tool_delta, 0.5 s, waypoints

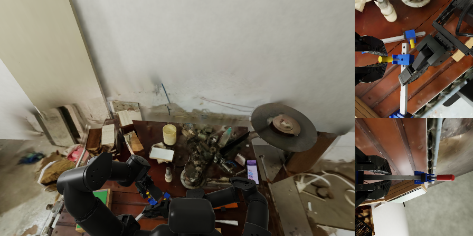R -182 1141 306, -92 39 -4, -38 -85 38, 12. L -159 1071 387, 3 100 -2, -70 1 -71, 15. Camera 1226, 1 74 68, 100 -1 0

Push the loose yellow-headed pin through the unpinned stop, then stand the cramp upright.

R500500500500500500488 L506501508501500503485
